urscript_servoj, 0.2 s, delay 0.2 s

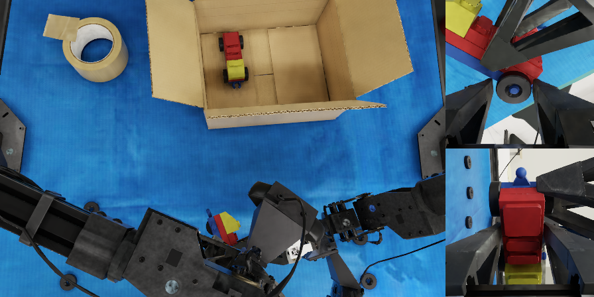R joints 24 18 47 8 -64 -93, -169 -22 131, -29 96 -3, -1 3 100, 31. L joints -22 33 -34 1 89 -77, -197 -11 158, 1 -3 -100, -58 -81 2, 27. Camera -135 11 681, 21 -2 -98, 1 -100 2
servoj([0.4159, 0.3182, 0.8290, 0.1355, -1.1162, -1.6230]) # right
rq_move(116) # right
servoj([-0.3882, 0.5819, -0.5953, 0.0168, 1.5537, -1.3462]) # left
rq_move(134) # left

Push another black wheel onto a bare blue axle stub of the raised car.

servoj([0.4133, 0.3221, 0.8282, 0.1265, -1.1277, -1.6193]) # right
rq_move(163) # right
servoj([-0.3903, 0.5808, -0.5502, 0.0289, 1.4981, -1.3565]) # left
rq_move(184) # left
